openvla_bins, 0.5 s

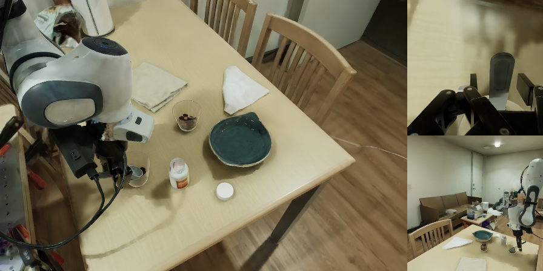R -225 108 633, -19 74 64, -65 -59 48, 52. Camera 620, 0 -63 -78

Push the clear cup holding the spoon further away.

146 117 140 132 131 126 149
